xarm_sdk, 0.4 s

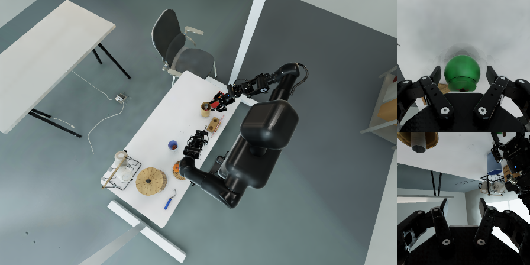R 337 -216 280, 61 61 -51, -66 74 10, 57. L 318 -36 26, 11 -41 -91, 97 26 0, 80. Camera 147 261 1297, 16 -25 -95, -85 -53 0
right.set_servo_cartesian([337.1, -216.4, 280.4, 169.2, 58.8, -147.7])
right.set_gripper_position(555)
left.set_servo_cartesian([317.5, -35.5, 25.6, 179.8, 25.0, 105.0])
left.set_gripper_position(777)

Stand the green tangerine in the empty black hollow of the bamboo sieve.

right.set_servo_cartesian([337.1, -216.5, 280.3, 169.2, 58.8, -147.7])
right.set_gripper_position(556)
left.set_servo_cartesian([316.0, -37.9, 23.2, 179.9, 25.0, 105.0])
left.set_gripper_position(708)
